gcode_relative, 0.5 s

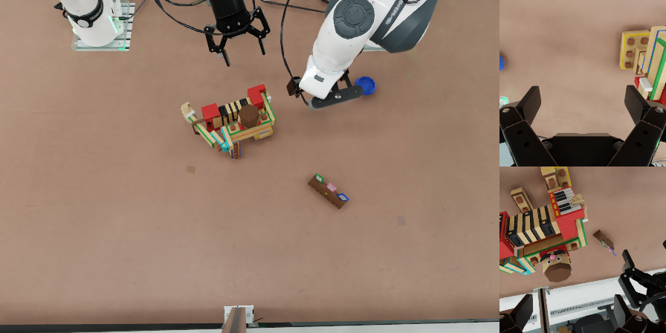R 373 27 351, 59 32 -74, -15 94 29, 88. L 401 205 259, -20 0 -98, 27 -96 -5, 88. Camera 885 16 1050, -32 2 -95, 1 100 2

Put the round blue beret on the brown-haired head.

T1 G91 G1 X-3.9 Y8.8 Z14.7 A4.3 B9.2 C-2.0 S88.2
T2 G91 G1 X-19.8 Y50.1 Z-23.6 A-0.7 B3.4 C-0.6 S87.8
